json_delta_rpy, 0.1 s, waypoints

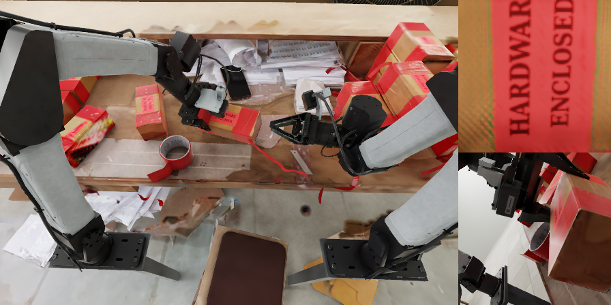R 277 -100 136, 23 97 -6, 57 -18 -80, 97. L 359 73 85, 14 -47 -87, -90 31 -31, 78. Camera -82 1 553, 56 3 -83, 3 -100 -1

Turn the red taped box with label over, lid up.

{"right": {"position": {"x": 6.8, "y": -3.0, "z": 7.9}, "rotation": {"roll": 4.8, "pitch": 14.6, "yaw": -1.0}, "grip": 1.00}, "left": {"position": {"x": 8.3, "y": -5.5, "z": 34.1}, "rotation": {"roll": -8.8, "pitch": -20.7, "yaw": -0.8}, "grip": 0.39}}
